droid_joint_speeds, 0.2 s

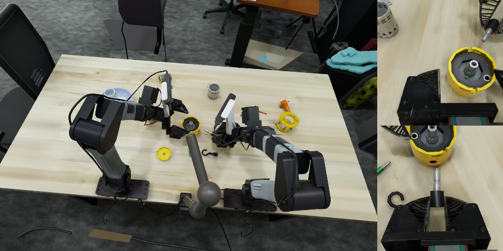R joints 9 74 29 -17 -33 -51, 255 -102 48, 31 61 -73, 92 -39 7, 22. L joints -13 96 41 0 53 51, 302 23 67, 15 -86 -49, -99 -17 -2, 92. Camera -170 -8 846, 50 3 -87, 9 -100 2

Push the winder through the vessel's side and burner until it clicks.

[0.08, 0.09, -0.08, 0.25, 0.05, 0.07, 0.82, -0.01, 0.01, 0.02, -0.03, -0.01, 0.00, 0.00]
